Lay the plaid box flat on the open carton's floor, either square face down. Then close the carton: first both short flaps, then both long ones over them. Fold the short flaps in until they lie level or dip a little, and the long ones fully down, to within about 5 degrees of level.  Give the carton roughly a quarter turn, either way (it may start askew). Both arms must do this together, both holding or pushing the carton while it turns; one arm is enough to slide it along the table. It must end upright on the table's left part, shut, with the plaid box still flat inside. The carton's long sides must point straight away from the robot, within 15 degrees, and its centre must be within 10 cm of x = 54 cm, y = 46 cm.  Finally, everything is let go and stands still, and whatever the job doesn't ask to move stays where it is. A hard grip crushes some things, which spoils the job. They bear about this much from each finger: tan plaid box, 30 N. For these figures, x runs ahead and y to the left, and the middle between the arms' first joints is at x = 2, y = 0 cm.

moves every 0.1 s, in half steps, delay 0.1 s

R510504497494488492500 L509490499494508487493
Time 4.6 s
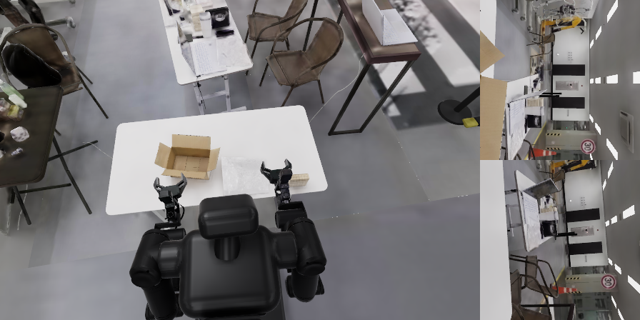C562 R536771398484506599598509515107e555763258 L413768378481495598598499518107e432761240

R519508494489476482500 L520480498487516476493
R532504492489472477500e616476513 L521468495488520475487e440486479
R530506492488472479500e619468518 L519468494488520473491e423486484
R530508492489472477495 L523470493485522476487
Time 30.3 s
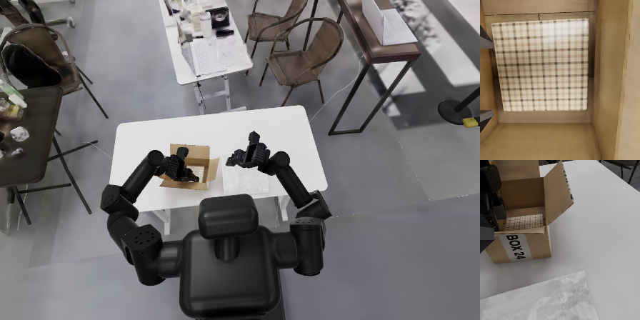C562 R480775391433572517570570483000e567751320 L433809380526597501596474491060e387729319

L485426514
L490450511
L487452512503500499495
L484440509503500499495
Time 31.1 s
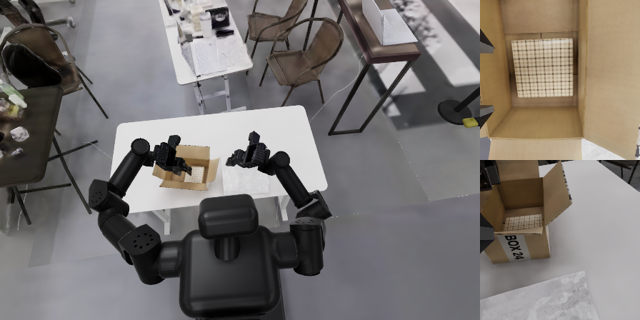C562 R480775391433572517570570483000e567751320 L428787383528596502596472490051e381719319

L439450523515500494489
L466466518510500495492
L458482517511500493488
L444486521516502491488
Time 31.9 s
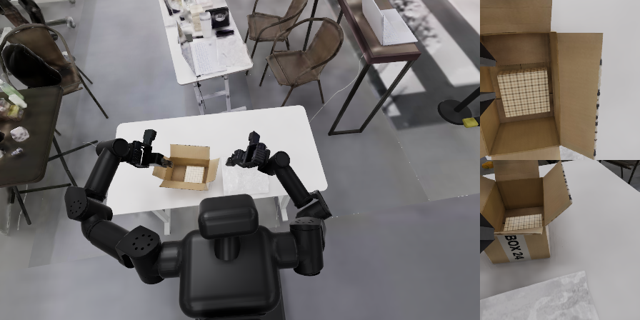C562 R480775391433572517570570483000e567751320 L408777391540590519591464482024e371711310

L428486524518500489488
L454494511513500494491
R488516498 L453502507508500496492
R475532498 L439506511508502494494
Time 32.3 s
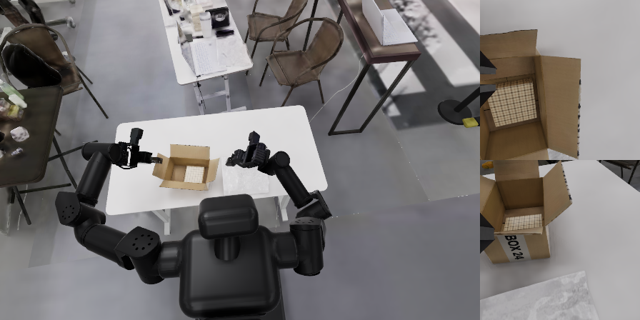C562 R479775391433572517570570484000e567751320 L397775395546584529589460476009e368709306

R468544493 L425504514510500495495
R480532495 L450502510506498496500
R484536497 L467530503
R481550500 L472554503
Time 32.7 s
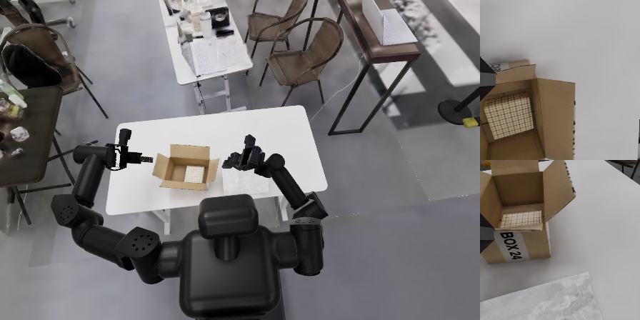C562 R475781391433572517570569484000e564752319 L386775397549581533587458474000e367708304

R482548496e496498505 L475558498
R476544496e493496508 L499558496
R468544502 L522560497
R451516500 L543534492
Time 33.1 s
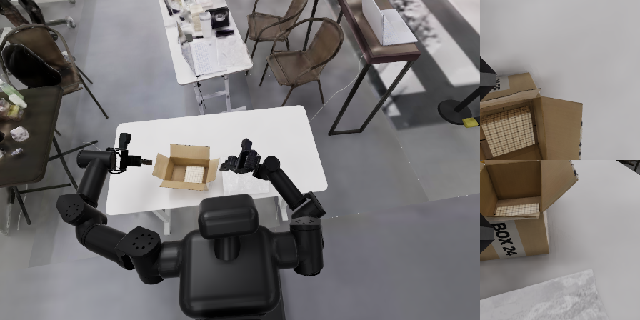C562 R470790391433572517570570484000e561752320 L383786398549581534587458474000e369711306

R444486502 L552500491
R441470505 L556480496
R441472505 L557484494
R437486504e469482529 L563494494
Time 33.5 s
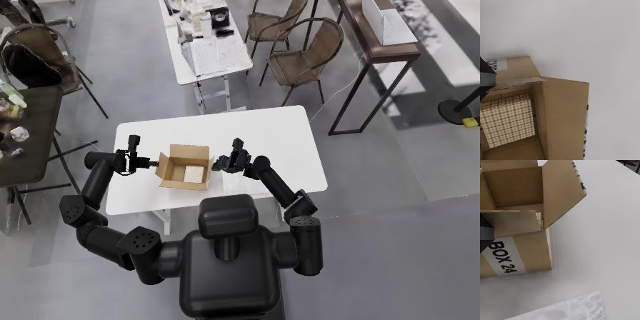C562 R459788392433572517570569483000e554752323 L393787396549581533587458475000e369713305

R435500505e470478532 L563502494
R446518503 L559518495
R460524501 L548528496
R472526501 L536528493
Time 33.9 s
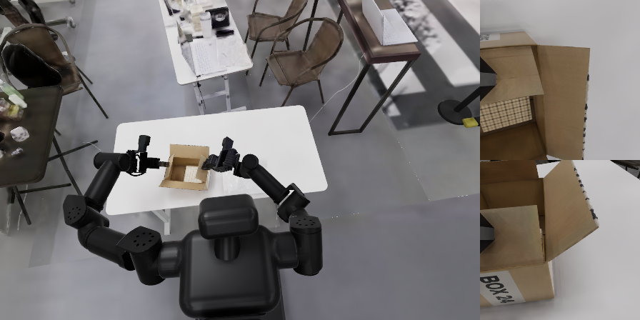C562 R447789393432572517570570484000e548749328 L405788396549581533587458474000e369715304

R483516500e499486516 L521516495
R492514499e507484517 L514516496e507520498
R499518502 L511520499e509522499
R497518501 L513522498
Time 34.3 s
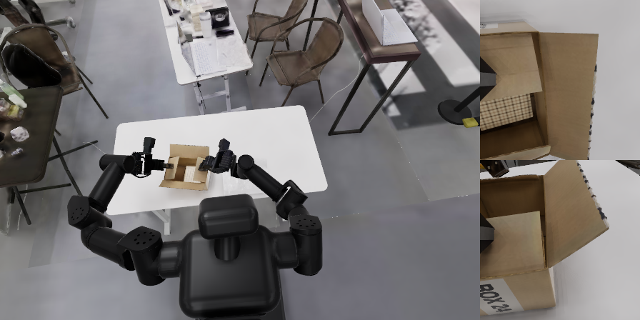C562 R444792393432572517570570484000e546747330 L409791395549581533587458474000e370718304

R497516501 L507520498
R496514501 L507518498
R496514501e506486515 L505518498
R496514499e507484517 L508520496
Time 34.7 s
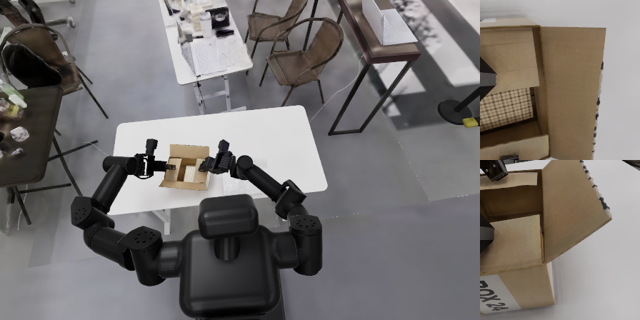C562 R442795393432571517569570483000e545747330 L410794396549581533587458474000e371720305

R501514503 L505518498
R502510501 L503512497
R502504501 L501506498
L501504498
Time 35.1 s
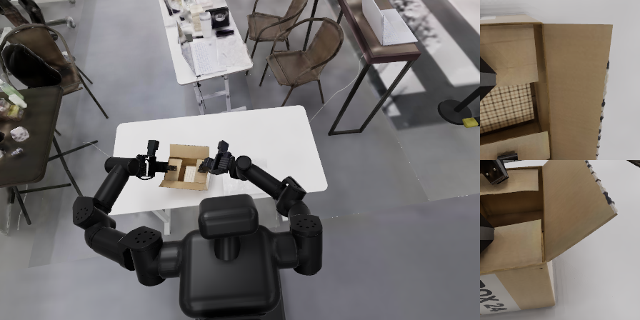C562 R442796393432572517570570483000e546745332 L411796395549581533587458474000e372721305

L501504498
L501504498
L501504498
hold
hold
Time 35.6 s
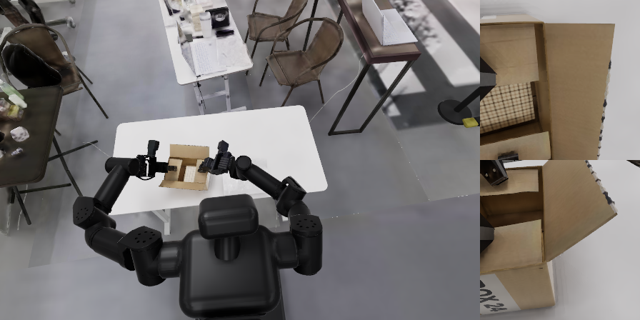C562 R442796393432572517570570483000e546745332 L411796395549581533587458474000e372721305

hold
R496472475 L515466529502496511500
R490442450 L532430555505492523500
R479428431 L546402580511494523500
R480432430 L546402586512494521500
R482454435e516512484 L539434581509494518500
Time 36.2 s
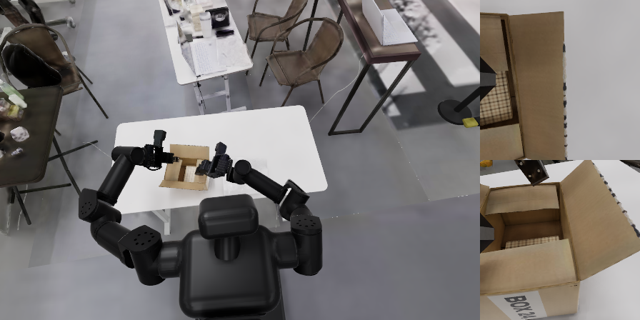C562 R440786383433573517571569483000e549748329 L417785405533587537594473478000e377720313

R485472440e515508488 L534460578507494515500
R491484440 L528478571505494517500
R492488457 L522482548503498510500
R492496457 L519486549503498510500
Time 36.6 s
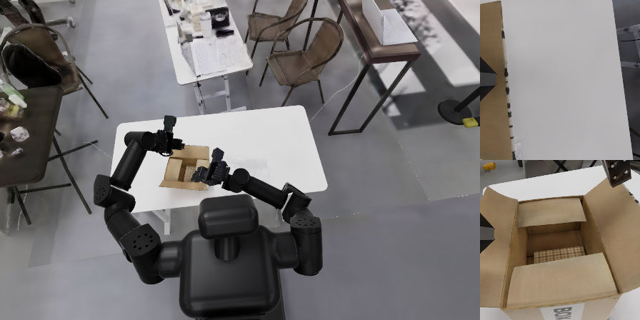C562 R438780372433572517570570483000e552751325 L423779420521588542597485482000e388718326

R492500451 L517494561504494514500
R488502437e506512483 L531494570506494513500
R490502454e506504494 L518492551506496508500
R492518461 L514516539504498508500
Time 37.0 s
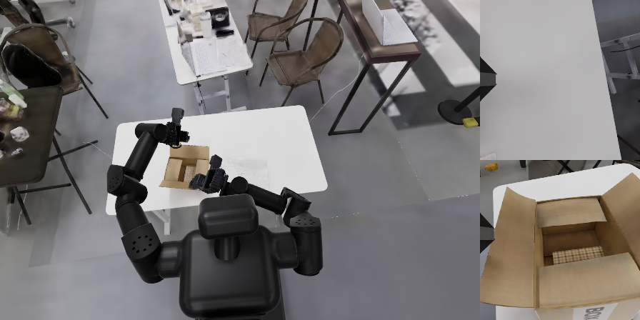C562 R436780363433572517570570483000e552753322 L427779431512589545599494485000e398716334

R494534462 L512540540503496510500
R495536460 L517542529500498506500
R496542480 L508546513
R499550497 L498556506
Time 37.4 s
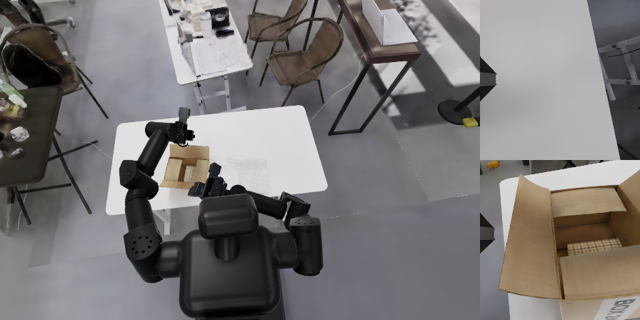C562 R435786357432572517570570484000e553755319 L429786437507588546599499486000e407716338

R503548499 L499558496
R504522520 L498538474
R504502544e498480531 L495520458
R504476563e498472544 L496510469
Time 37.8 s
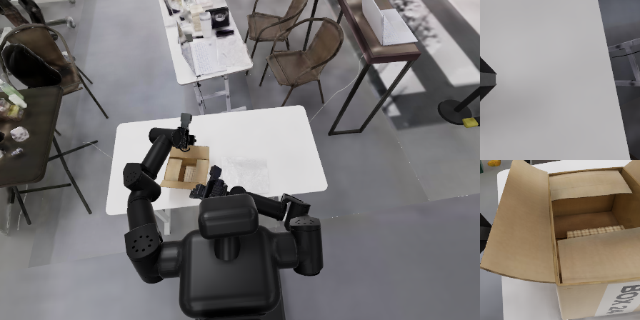C562 R435794359433572516570569483000e553755319 L429795435506588546599500487000e408720337

R504464563 L501502490e493516489
R504466567 L503500497e503510497
R505472570 L505500498
R505488572
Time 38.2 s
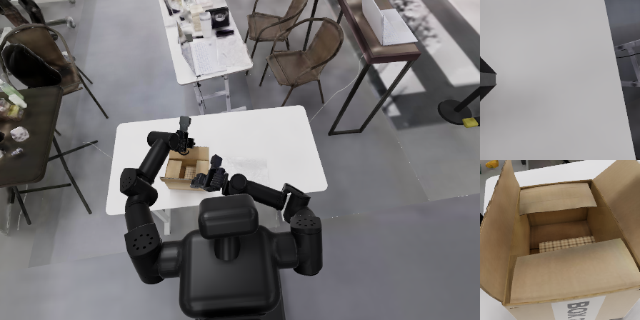C562 R436789369433572516570569483000e552750326 L428796432506588546599500487000e405723334

R505502572
R505528559
R503544546
R503538522 L499484485
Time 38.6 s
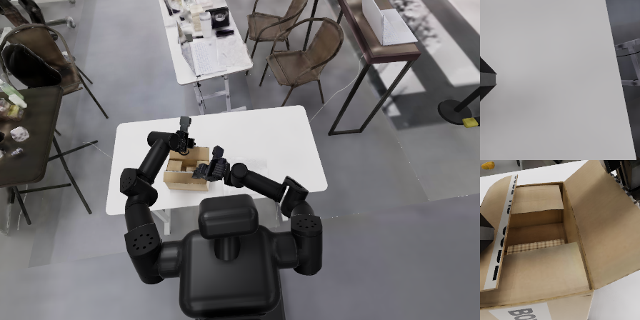C562 R437790382432571517570570483000e549746331 L429796432507588546599499487000e405723334

R501520509 L496466469
R502512501e502488511 L495462454
R504512499e504488512 L495466447
R507512498 L495472441
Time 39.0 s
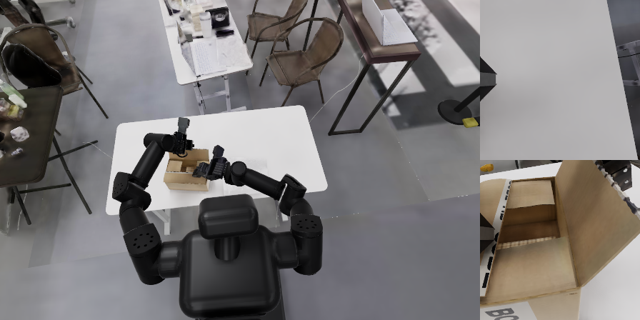C562 R436794385431571517569571483000e548744333 L428790425506589546599500487000e397725329

R507512498 L496476439
R507512498 L494486437
R507512498 L494492437
R507512498 L496498463
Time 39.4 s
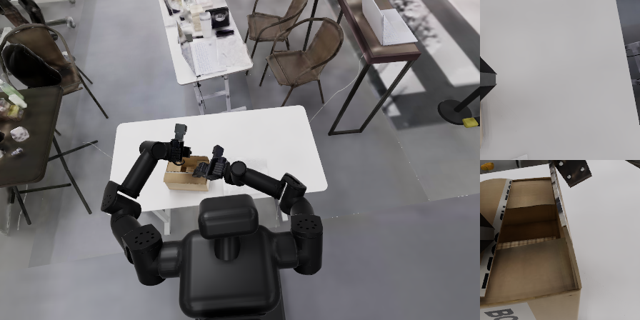C562 R436794385431571517569571484000e548743334 L427786412507589546599500486000e388729320

R507512498e506490508 L497510472
R507512498e505490510 L498518468
R508512496 L496524463
R508512496 L497514478
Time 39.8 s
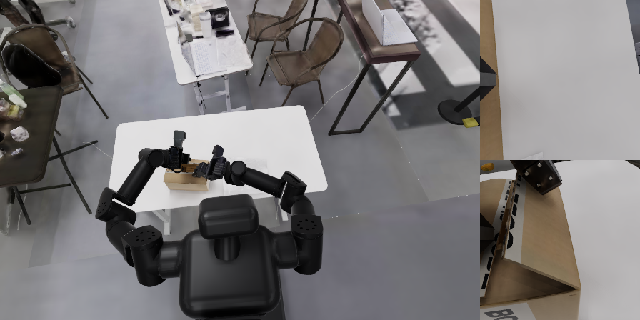C562 R436794385431571517569571484000e548742335 L427788405507588546599499486000e384731314

R508512496 L498512489
R508512496 L498514493
R507512498 L499518491e504516489
R507512498 L499516491e504514489
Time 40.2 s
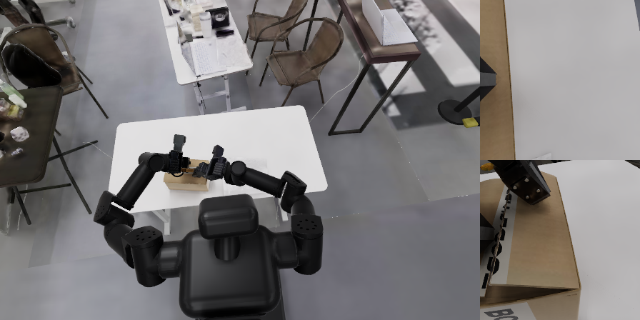C562 R436794385431571517569571484000e548742335 L426791402507588546599500486000e383732311

R507512498e504490508 L503514492
R507512498e505490510 L501512496
R508512496 L499512496
R508512496 L498512495
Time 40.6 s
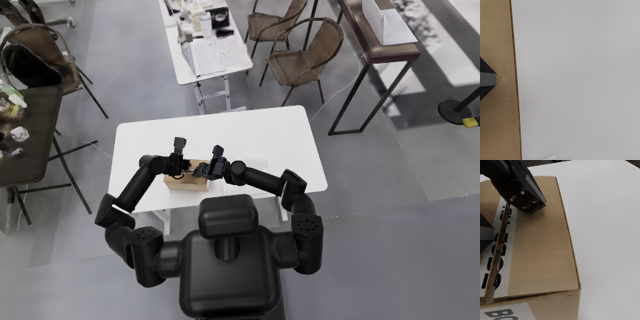C562 R436794385431571517569571484000e549740336 L426794401507588546599499486000e383734309

R508512496 L499508496
R508512496 L499506496
R508512496 L499506496
R508512496 L499506496
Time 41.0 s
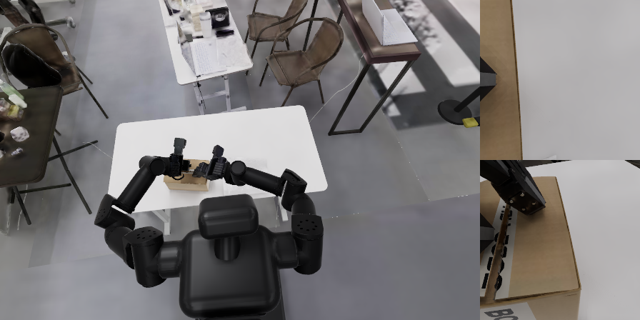C562 R436794385431571517569571484000e549740336 L426795400507588547599499486000e383734310

R507512498 L499506496
R507512498 L499506496
R508512496 L499506497
R507512498 L499506497
R498488470 L495482528496498494500
R489462441 L492458561494496487500
R471466424 L486462582496496486500
R467484429 L484480583500496487500
R470498428 L482496576498496489500
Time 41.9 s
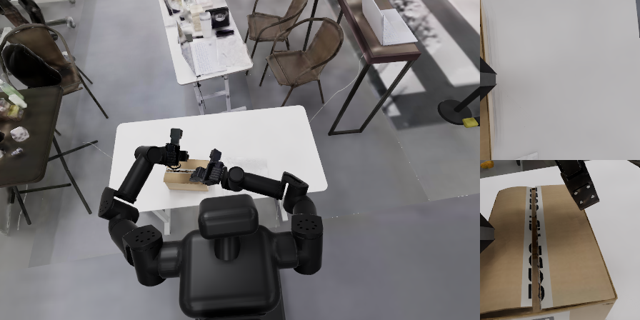C562 R434789376433572518570569483000e551743334 L425790411514589543599490488000e387730317

R479498450 L490494547498498493500
R485524471 L494520530498496493500
R489550483 L497554520497496490500
R491546482 L496548511496498492500
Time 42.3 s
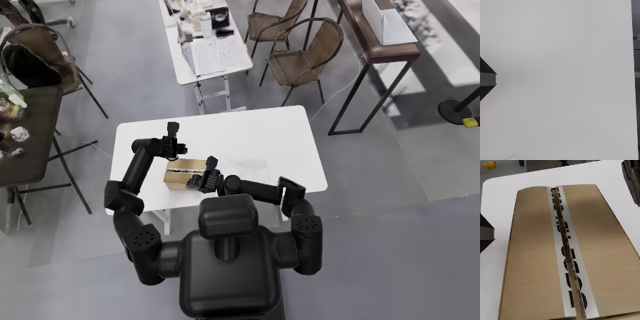C562 R430792368432572518570570484000e549746331 L423794420520589542598483490000e392727324

R498546495 L499544504498498493500
R499556510 L499554502499496491500
R501548504 L500550494496498494500
R501520509 L498524487
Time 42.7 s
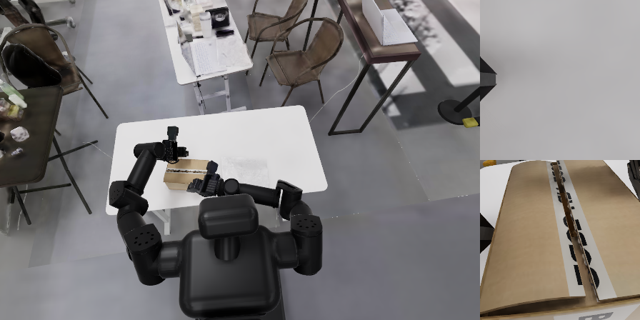C562 R429801368432571517570570484000e547747330 L423803421524588541597477492000e395729325

R498502518 L499502489
R499498527 L497500484
R500496530 L495500483502502501500
R507494528499504502500 L491502489505512504500
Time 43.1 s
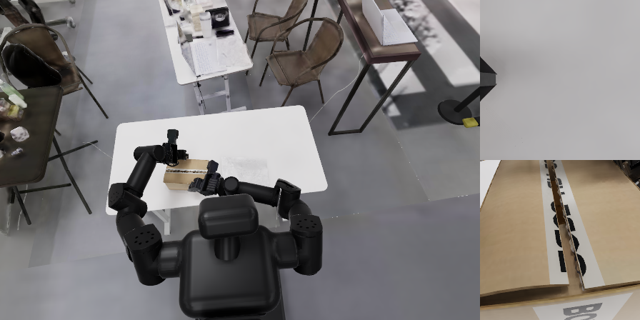C562 R430805370433572515570569484000e545747330 L422806418524588540597477492000e393730323

R515492531502508501500 L486506491507522509500
R520492533502510501500 L482508492508528513500
R523492538502510501500e516490510 L480508495509530516500
R520492541502510501500e511488512 L479508495509532516500
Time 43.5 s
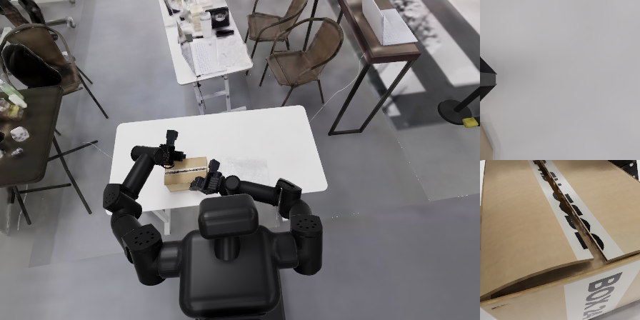C562 R431805372433572516570569482000e546746331 L419805418524587543596484478000e390729321

R514490539504508499500 L479506493510532514500
R508490537504508501500 L481506489510532514500
R508490537503508503500 L481508489510532514500
R512490540501508503500 L483508488510530514500e483500481
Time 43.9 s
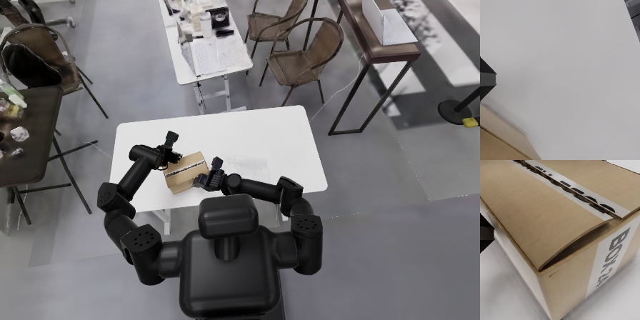C562 R434806376434573519570569479000e547745332 L414805418525586545590497456000e385726319

R513490541502508501500 L486510487509530516500e483502481
R512490540502508501500 L493510483510530514500
R510492539502508501500 L496510480510532514500
R507492541501508503500 L494510481510532514500
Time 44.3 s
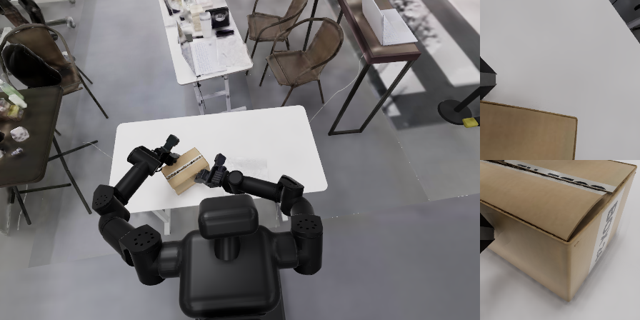C562 R437805384435573523568569475000e548744333 L410805417526584548576514436000e381725315

R503490539501508503500 L490510486510532514500
R501490539501506503500 L488510485508530513500
R501488539501506503500 L487512483507530515500
R499488527 L494512485503518510500
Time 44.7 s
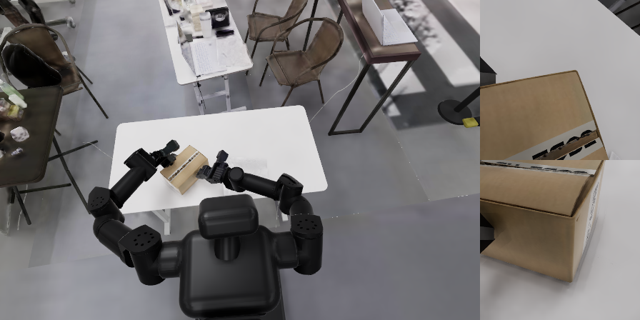C562 R439806390436573526567569472000e546743334 L407804416528582550557528423000e378723312

R498488523501504503500 L499514485502516507500
R498488523501504503500 L501512485506522508500
R501488528 L500514481504520508500
R498488518e498486512 L503512484501512504500
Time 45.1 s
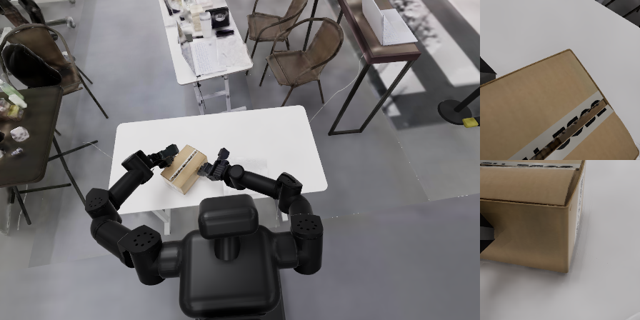C562 R440806393437573527567568471000e545742335 L405804415529581551546535418000e377723311

R494488513501502503500 L502510488501510504500
R495488515504502501500 L500510487502514505500
R496490518501504503500 L499510485502516505500
R496490518 L497510484502516507500
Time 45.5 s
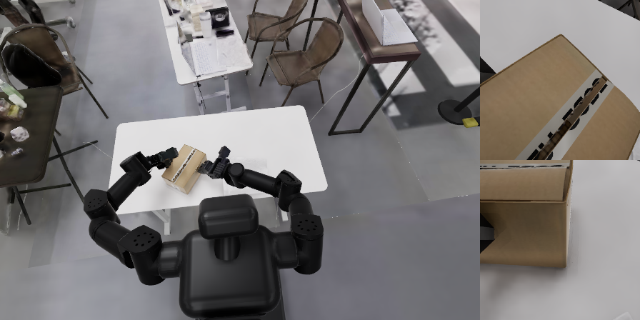C562 R441806397438573529566569469000e545741336 L404805414530581551537539416000e376722310

R494490513 L501506492502512505500
R493490508 L504504495499506502500
R492490504 L508502496
R493490502 L507500498
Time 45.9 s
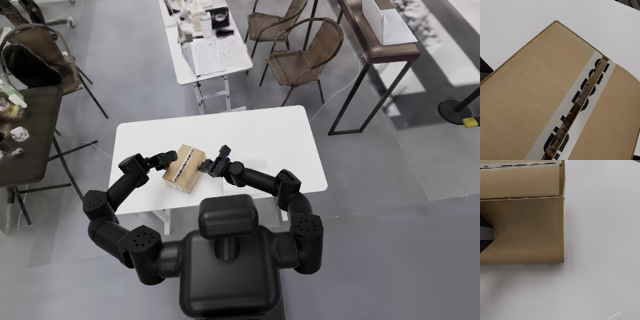C562 R441806399438573530566569469000e544740337 L403806412530581550531541414000e375722309

R491490501 L509500499
R492492499 L509500499
R494492500 L509500499
R494492500 L509500499
R494492500 L509500499
R493492502 L501500485501488498500
R492492504501494503500 L495500471501474498500
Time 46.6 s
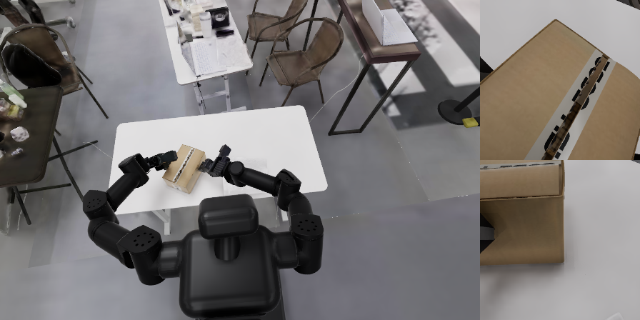C562 R441805399438573530565569469000e544740337 L402806412529581551532542415000e375722309

R492496506502492501500 L495502460501472498500
R497500508500494500500 L502502458499472497500
L505504472498484499500
R497500501500496500500 L510502476498488499500
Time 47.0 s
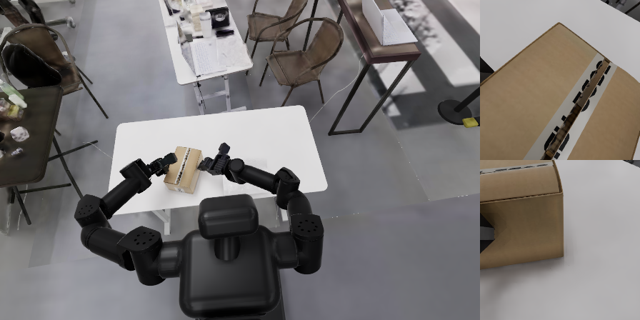C562 R440804401436572528566570472000e543738338 L399806406518581556549542424000e370720303

R496500501 L507504473499482497500
R497500501500494500500 L508504471499484497500
Re497488509 L510506482499492497500
R497502501 L512506485499494497500
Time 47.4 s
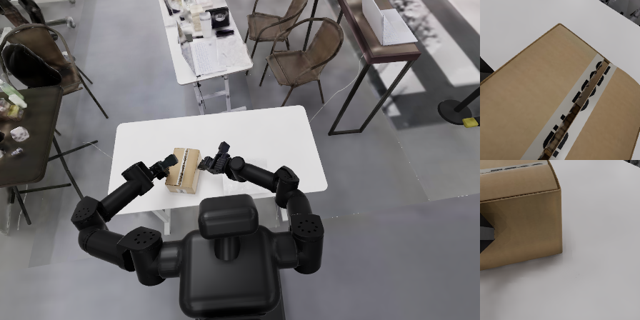C562 R440804401435572526567570473000e542737339 L399805402511581558557543430000e369720300

L511506481497490497500
R498500499500496500500 L512506479496488499500
R496500499 L512506479498490499500
R498502499 L512506479499490497500
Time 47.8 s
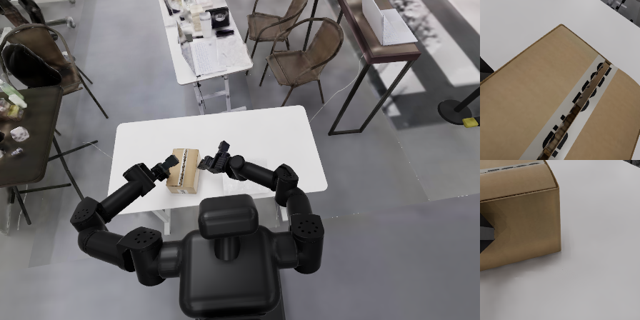C562 R440804402435572525567570474000e542736340 L399805400506581559563543435000e369720299

R497502497 L510506482497494497500
R497502497 L510506489
R497502497 L511506493
R498502495 L510506495
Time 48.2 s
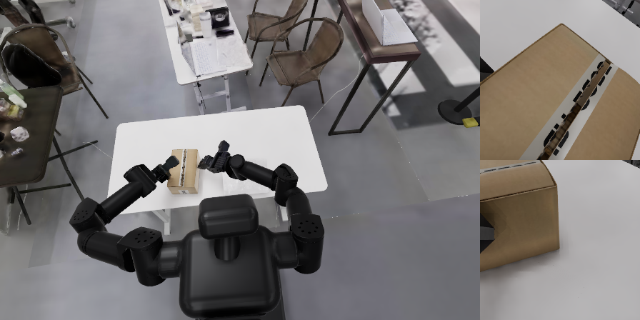C562 R440804402435572525567570475000e541736340 L399805398504581559566543438000e369720299

R498502495 L510506495
R498502495 L510506495
R498502495 L510506495
R498502495 L510506495
R498502495 L510506495
R514498496 L494502494
R531494496 L479500495
R555486494503498497511 L475476498497504503500
R570480493505500493511 L480452502495508509500
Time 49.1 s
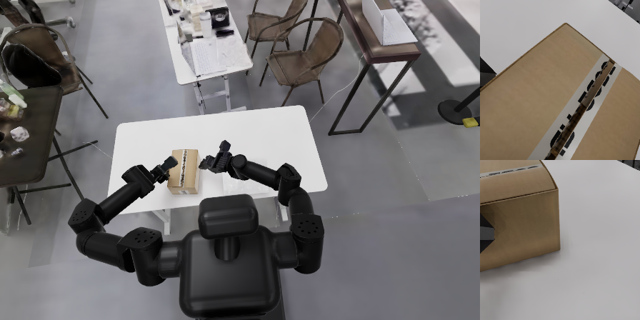C562 R442803401434571524567570476000e544736340 L398806397506581558566541436000e368720298

R561480494505502493509 L495444509497510508500
R558476492506502494519 L504444508497510508500
R563472488509502493518 L509442505493512508500
R571470491509502493512 L514434509495514509500
